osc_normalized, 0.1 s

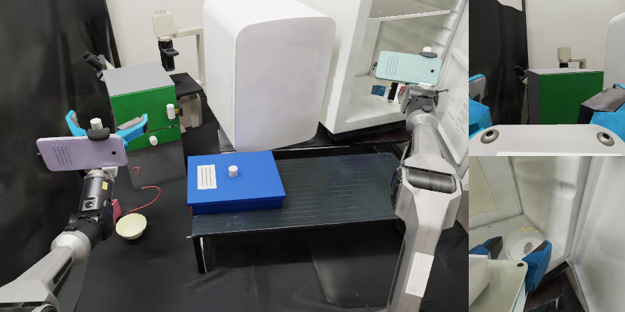R 643 -556 271, 85 -40 -34, -43 -90 0, 88. L 526 253 332, 96 -4 28, -4 -100 -2, 135. Camera -219 32 744, 79 -9 -61, -12 -99 -1

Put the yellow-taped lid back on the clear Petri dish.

[0.005, -0.002, -0.002, 0.000, 0.000, 0.000, -0.28, 0.000, 0.000, 0.000, 0.000, 0.000, 0.000, -1.00]
